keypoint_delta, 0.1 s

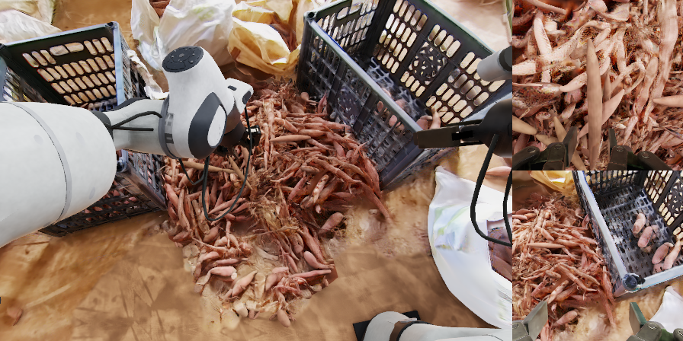R 302 411 254, -11 87 47, 98 2 18, 88. L -54 660 361, 21 98 5, 96 -22 20, 37. Camera 801, -3 91 42, 100 3 0

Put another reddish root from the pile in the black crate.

L502504507496501499505500501
